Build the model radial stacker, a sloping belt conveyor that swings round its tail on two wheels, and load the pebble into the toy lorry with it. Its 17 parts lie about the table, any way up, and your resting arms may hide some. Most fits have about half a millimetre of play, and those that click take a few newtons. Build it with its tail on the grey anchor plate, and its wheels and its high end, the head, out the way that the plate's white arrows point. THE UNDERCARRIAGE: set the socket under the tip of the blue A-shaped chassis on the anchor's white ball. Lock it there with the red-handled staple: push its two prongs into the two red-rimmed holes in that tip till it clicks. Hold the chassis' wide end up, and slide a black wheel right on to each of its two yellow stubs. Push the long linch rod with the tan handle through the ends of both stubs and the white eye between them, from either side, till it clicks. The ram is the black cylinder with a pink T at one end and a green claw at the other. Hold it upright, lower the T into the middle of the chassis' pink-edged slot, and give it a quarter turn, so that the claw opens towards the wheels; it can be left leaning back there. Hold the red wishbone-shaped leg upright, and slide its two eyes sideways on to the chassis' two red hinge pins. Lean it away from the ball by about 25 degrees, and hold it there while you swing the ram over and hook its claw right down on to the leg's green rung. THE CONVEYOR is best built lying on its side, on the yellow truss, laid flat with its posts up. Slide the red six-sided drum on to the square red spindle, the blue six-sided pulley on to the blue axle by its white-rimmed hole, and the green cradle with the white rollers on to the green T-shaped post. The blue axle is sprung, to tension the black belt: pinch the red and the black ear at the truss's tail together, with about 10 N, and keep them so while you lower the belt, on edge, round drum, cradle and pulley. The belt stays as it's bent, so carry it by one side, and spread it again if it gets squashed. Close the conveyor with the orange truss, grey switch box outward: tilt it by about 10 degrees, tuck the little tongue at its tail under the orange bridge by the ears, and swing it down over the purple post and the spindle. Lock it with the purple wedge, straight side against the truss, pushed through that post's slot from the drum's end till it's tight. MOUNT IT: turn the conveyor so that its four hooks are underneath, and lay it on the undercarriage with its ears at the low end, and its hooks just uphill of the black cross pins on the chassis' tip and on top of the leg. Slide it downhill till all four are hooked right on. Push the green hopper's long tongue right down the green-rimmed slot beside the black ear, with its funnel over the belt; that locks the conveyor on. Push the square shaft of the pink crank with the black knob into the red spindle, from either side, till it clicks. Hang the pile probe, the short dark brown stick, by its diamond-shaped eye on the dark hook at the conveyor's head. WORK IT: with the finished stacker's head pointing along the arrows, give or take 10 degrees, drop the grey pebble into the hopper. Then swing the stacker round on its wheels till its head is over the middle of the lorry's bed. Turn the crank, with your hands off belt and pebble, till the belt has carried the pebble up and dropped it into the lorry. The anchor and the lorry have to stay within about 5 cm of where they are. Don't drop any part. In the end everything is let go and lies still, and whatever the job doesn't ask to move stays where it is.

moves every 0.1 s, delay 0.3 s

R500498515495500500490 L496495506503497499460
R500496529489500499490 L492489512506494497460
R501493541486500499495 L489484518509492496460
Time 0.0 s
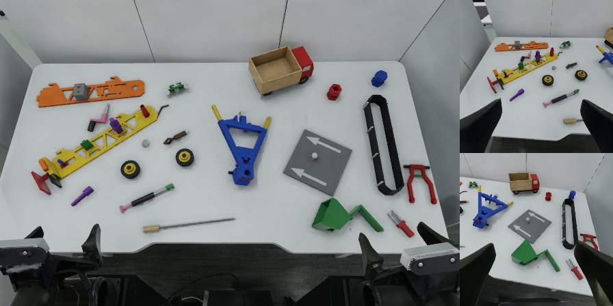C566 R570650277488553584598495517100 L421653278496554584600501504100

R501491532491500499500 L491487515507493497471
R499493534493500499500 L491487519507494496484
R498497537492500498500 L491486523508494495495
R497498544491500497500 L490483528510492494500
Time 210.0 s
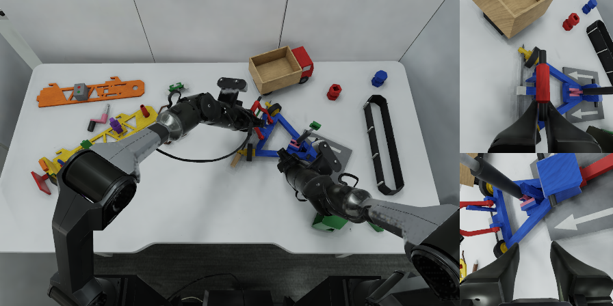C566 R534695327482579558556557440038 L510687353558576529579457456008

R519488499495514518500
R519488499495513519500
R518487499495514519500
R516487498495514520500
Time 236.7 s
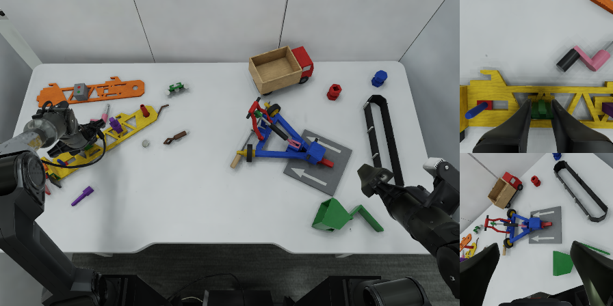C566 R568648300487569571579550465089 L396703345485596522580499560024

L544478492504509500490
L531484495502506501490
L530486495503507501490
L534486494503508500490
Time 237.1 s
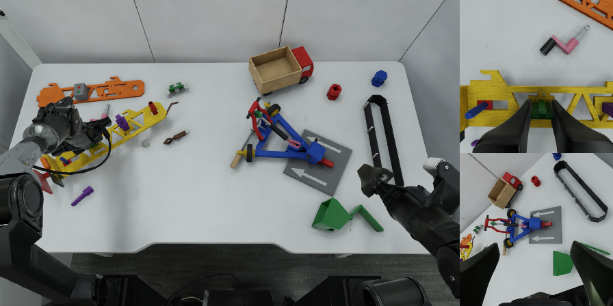C566 R568648300487569571579550465089 L406693341486595527583497556024

L540486491503510500490
L531487496503508500490
L531487495503508500490
L535488492503510500490
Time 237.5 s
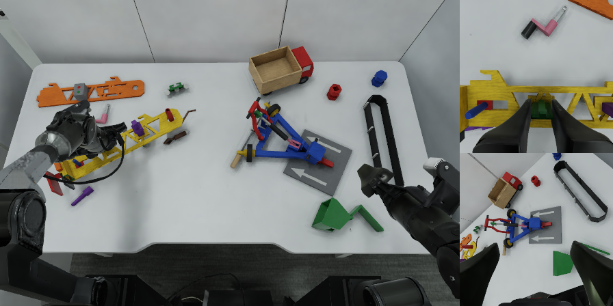C566 R568648300487569571579550465089 L416691337488595528587496549024

L541488489504511500490
L531489493503509500490
L530490492503509499490
L533490490503510499490
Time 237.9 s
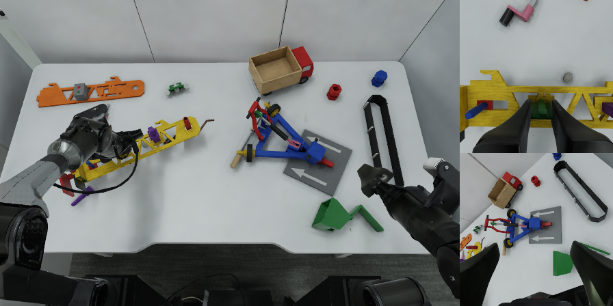C566 R568648300487569571579550465089 L427690334491595530591496540024

L540491485503512499490
L531491491503509499490
L530492490503509499490
L533492487503511499490
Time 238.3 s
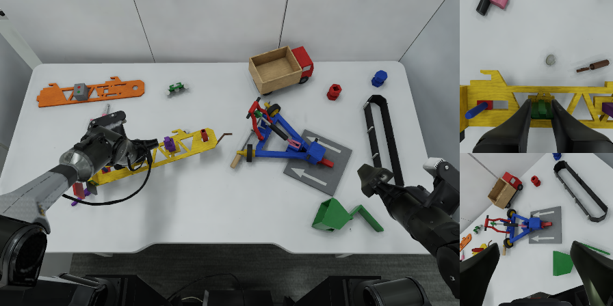C566 R568648300487569571579550465089 L437689329495595531595495531024

L539493482503513499490
L529493488503510499490
L529494487502510499490
L532496485502511499490
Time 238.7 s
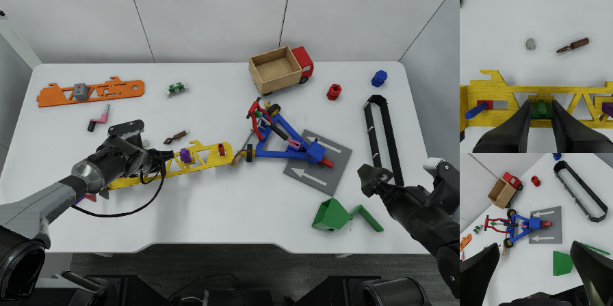C566 R568648300487569571579550465089 L446689323499595531598495520024

L538497480502513499490
L529496486502509499490
L529498487501509499490
L532501487501510499490
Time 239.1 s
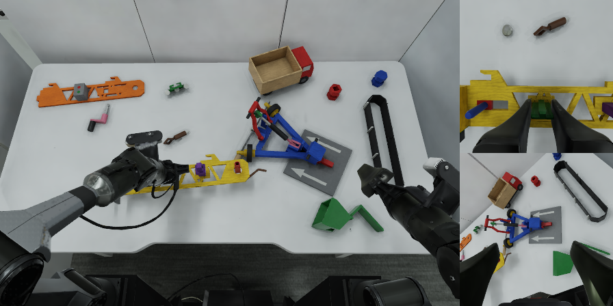C566 R568648300487569571579550465089 L455690317502595531600495508024

L535504484500511500490
L529504488500509500490
L524507495499505501490
L521509502499503501490
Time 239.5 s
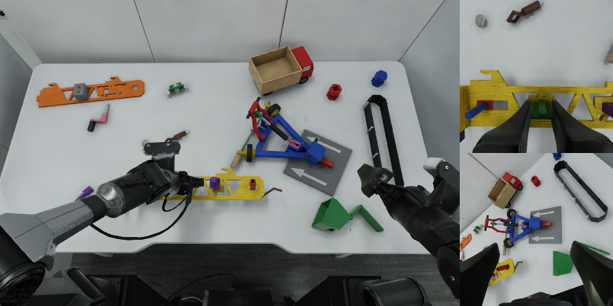C566 R568648300487569571579550465089 L464691312506595531600494498024

L520508505
L519505507501502500490
L518502507
L516501507501502500490
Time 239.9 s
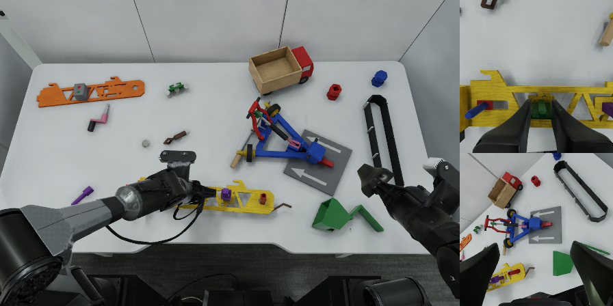C566 R568648300487569571579550465089 L470696309505596527600497492024

L515500506
L515500506501502500490
L515500505
L514499505
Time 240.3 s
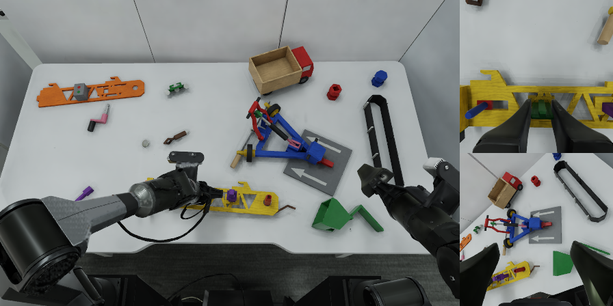C566 R568648300487569571579550465090 L473699309504596526600498492024

L511497505
L510496505
L509494505
L508494505
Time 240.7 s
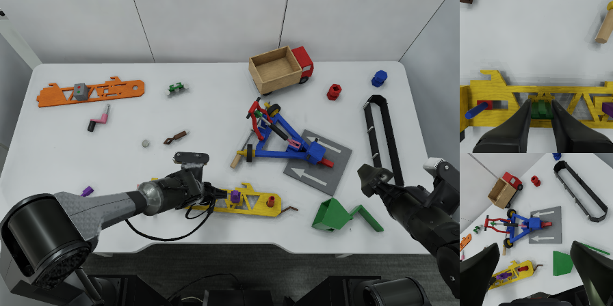C566 R568648300487569571579550465090 L475701309503597525600499491024

L508494505
L508494505
L507495504
L504497502
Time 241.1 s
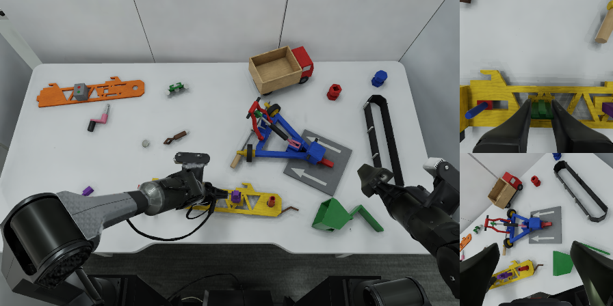C566 R568648300487569571579550465090 L475701310504597526600499491024

hold
hold
L498500499
L498500499
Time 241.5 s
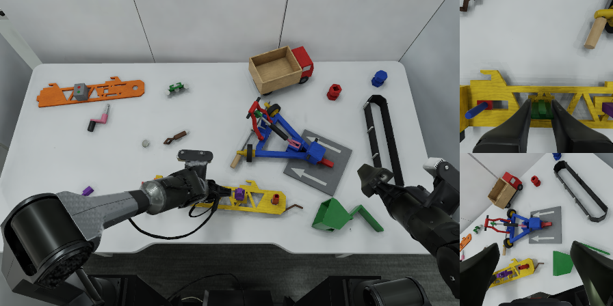C566 R568648300487569571579550465090 L478700311506596527599497490024

L498505499499500501490
L499508499
L499509499
L499509499
L500509500
L500509499
L499509498
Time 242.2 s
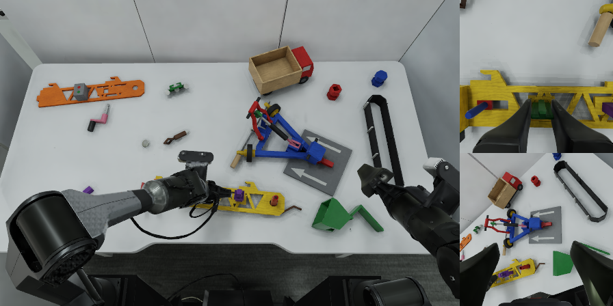C566 R568648300487569571579550465090 L477702311504596526599499490024

L499509498
L499508498
L499506498
L498504497
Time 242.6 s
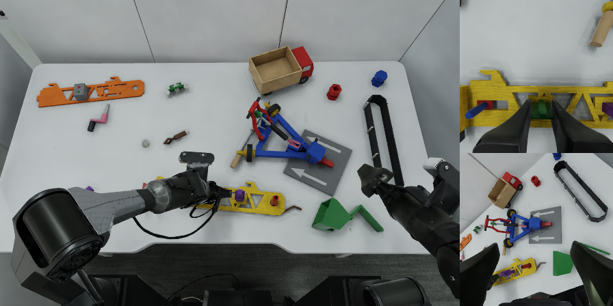C566 R568648300487569571579550465090 L477704311504596527599499490024

L498503497
L498503497
L499502498
hold
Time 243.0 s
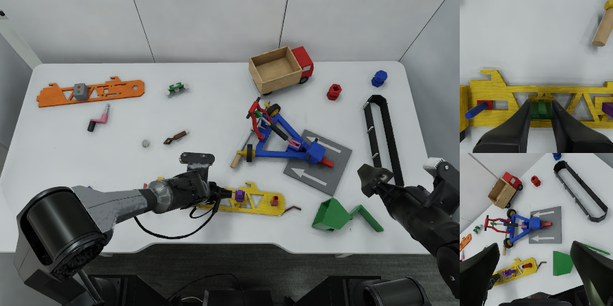C566 R568648300487569571579550465090 L477705311504596527599499490024

hold
hold
L500500500499500500514
L500500500499500500512
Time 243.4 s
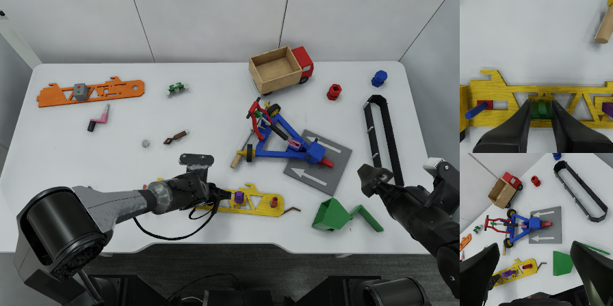C566 R568648300487569571579550465090 L477705311504596527599498490024

L500500500500500500510
hold
hold
hold
hold
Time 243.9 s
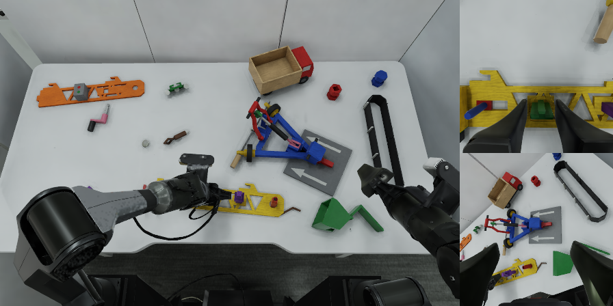C566 R568648300487569571579550465090 L477705311505596527599498489034

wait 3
R505498514497503498465 L499492497
R509496528494506496465 L498484495
R512492540493509495478 L499477493
R510490532496508496500 L499481494
R510492533497508496500 L496478497500499500500
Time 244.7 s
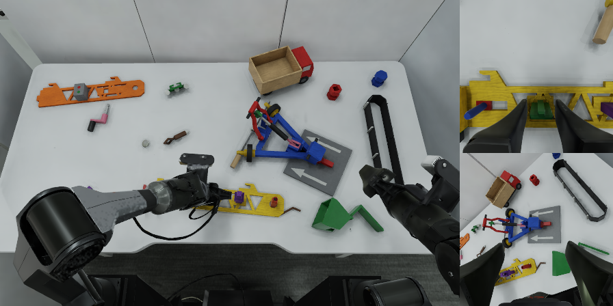C566 R568649302489572569580548463067 L477705311505596527599498490034

R509495536497508495500 L493474501501497498500
R509497542496508494500 L491468504502496497500
R506496532498506496500 L493475504502497497500
R505498532499506496500 L487474507503495496540
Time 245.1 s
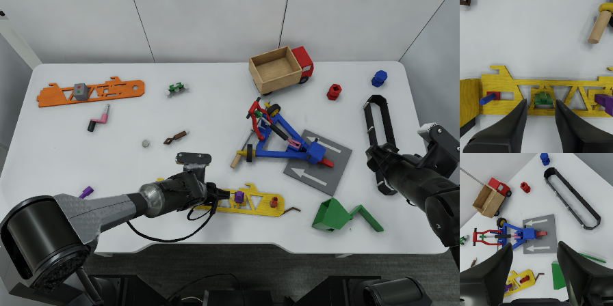C566 R572648313498577564579540453055 L476699309504596527600498491034

R504501536498506495500 L481470509504493495540
R505502543498507494500 L475466511504491494540
R504501532499505495500 L480476506502494496523
R503503531500505495500 L478477503503494496510
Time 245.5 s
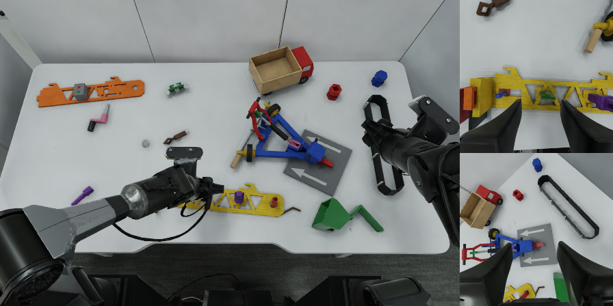C566 R574650324508581558577532445055 L473690310507595530600494496058

R502506534500505495500 L475475502503493495500
R501509541500506494500 L471470503505491494500
R501505531500504496500 L478477502503493496500
R501507530501504496500 L478478499504493496500
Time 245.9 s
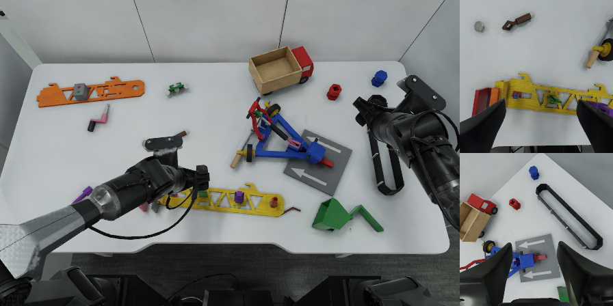C566 R575652335516582555576525440055 L467682313510593534599488504090

R500509532501504495500 L474476497504493495500
R499513538501505494500 L469471496506491494500
R499509529501504495500 L477478497504494496500
R499511528501504495500 L477479494505494496500
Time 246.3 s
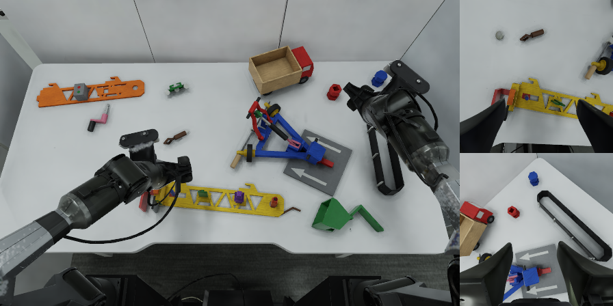C566 R575657346523582552575519436055 L459674314512591540597481513090

R499514530501504495500 L475478491506493495500
R499518534501504494500 L470473489507491494500
R500513524501503496500 L478480492505493495500
R499514523502503496500 L479481489506494496500
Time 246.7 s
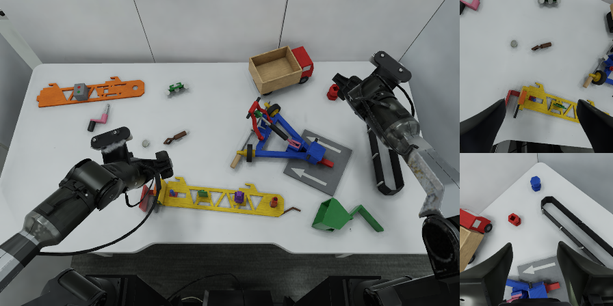C566 R574663356530581550574514434055 L451666313514587547595475520090

R498516526502503495500 L477481486507493496500
R496521532503503494500 L472477482509492495500
R497515524502502496500 L480483487506494496500
R497516522502502496500 L482485484507494497500
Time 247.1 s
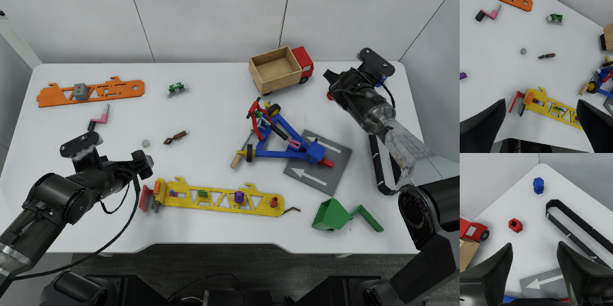C566 R574671365536580549572509432055 L443659310514583555591467526090

R497519523503502496500 L482484481508494497500
R496522526503502495500 L479483479509492496500
R497517520503502496500 L484486484507494497500
R497514516503502497500 L493492490504498498500
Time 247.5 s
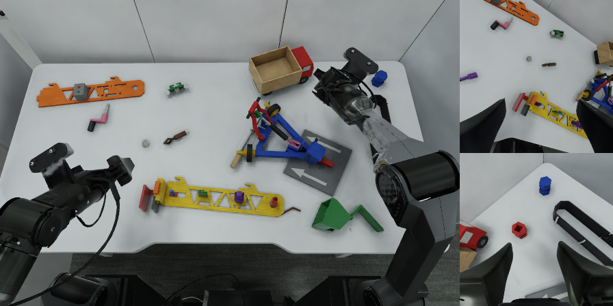C566 R572680372541578548572505431055 L436653305513577563586460531090

R498510514503502497500 L498498496
R498509514503501497500 L500500498
R498508512503501498500
R499505509503501498500
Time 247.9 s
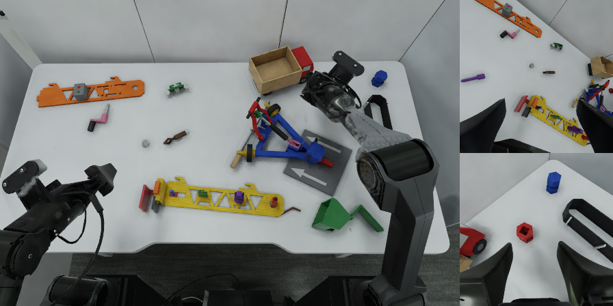C566 R571689378544575549572503431055 L431649300511571570582454533090

R499502508503501499500
R499500508
R499500508502501499500
R500500507
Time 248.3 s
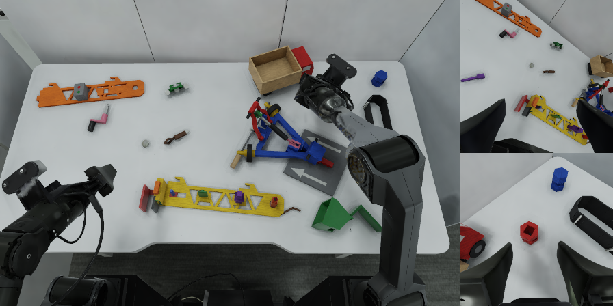C566 R570694381546574549572501431055 L431649300512571570583454532090

R500500507502501498500
R501498505502502499500
R501495504
R502493502
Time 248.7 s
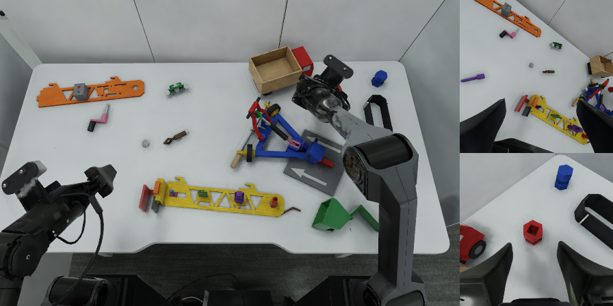C566 R569696383546573550572501431055 L431649300512570570583454532090

R502492502
R502492501
R503492501
R503494500
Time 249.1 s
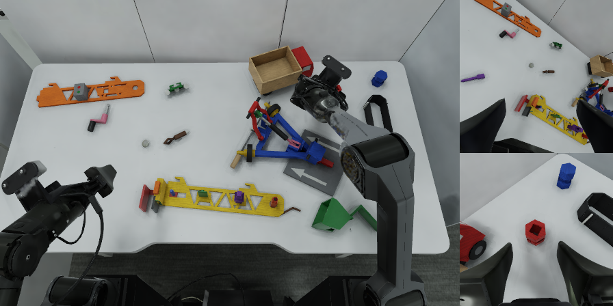C566 R569697384547573550572501431055 L431649300512570570583454532090

R502495500
R501496501
R501496501
R500497501
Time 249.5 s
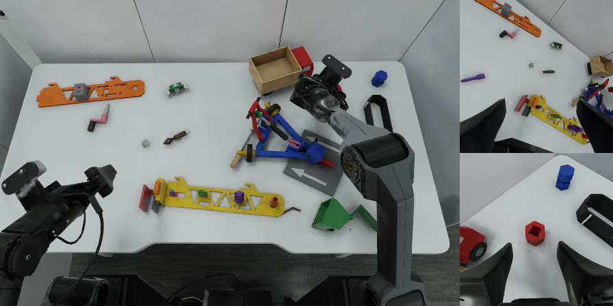C566 R569697384548573550571501430055 L431649300512570570583454532090

hold
hold
hold
R505505505501498499500
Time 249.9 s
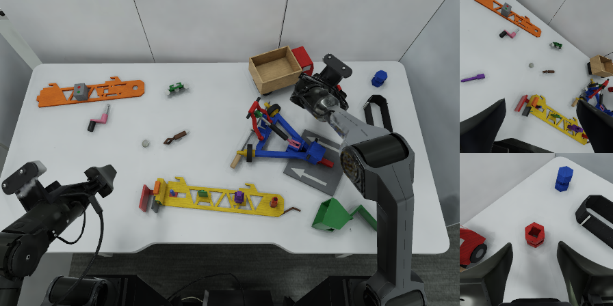C566 R569696384548572550571502429055 L431649300512570570583454532090

R509510510501497499500
R509511510501497500500
R509516509
R509518508
R508517508
R507515507
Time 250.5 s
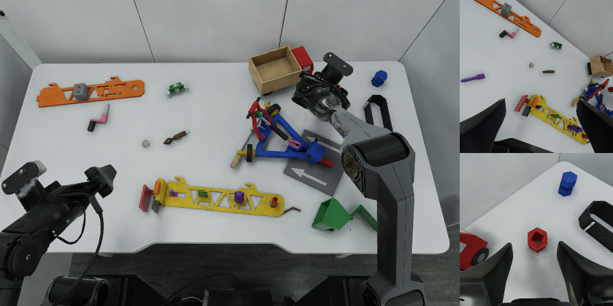C566 R570696386547571553573502432055 L431649300512570570583454532090

R506513506
R506513506
R506513506
R505512504
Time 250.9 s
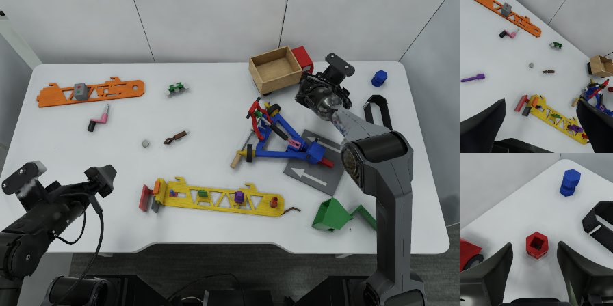C566 R573700388547571553573502432055 L431649300512570570583454532090

R505512503
R504511503
R503510503499498500484
R502509502499499500484
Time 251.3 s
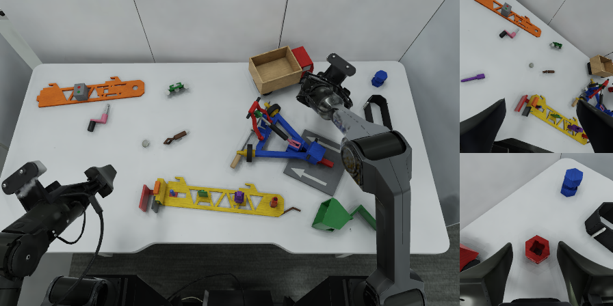C566 R574701390547571553573503431055 L431649300512570570583454532090

R502508501499499500492
R502508500
R502508500
R502508500
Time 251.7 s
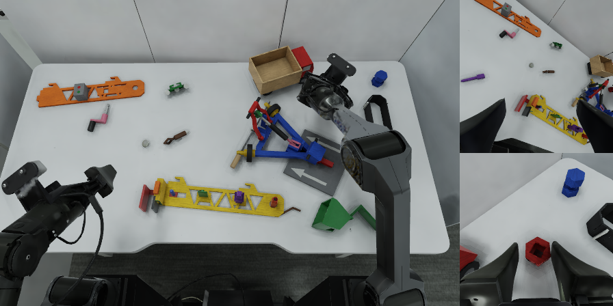C566 R574702390547571553573503432040 L431649300512570570583454532090

R502507500499499500461
R501505500499499500461
R501503500499500500471
R501502499499500500471
R501502499499500500471
